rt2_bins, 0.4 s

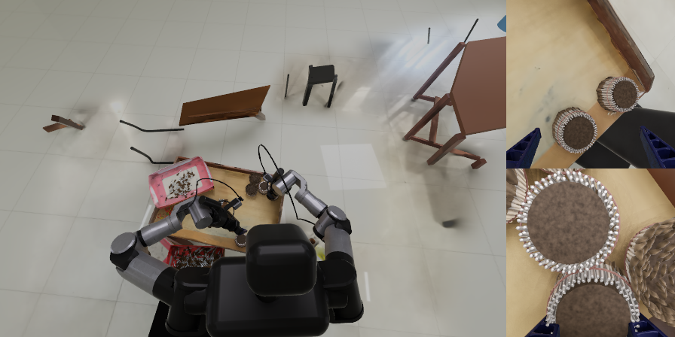R 473 -111 27, 20 16 -97, 61 -79 -1, 48. L 269 80 170, 0 -57 -82, -72 -57 40, 87. Camera 27 40 1240, 45 -3 -89, -5 -100 1

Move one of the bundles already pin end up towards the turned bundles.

0 119 131 154 128 128 128 161 154 152 141 79 152 145 37
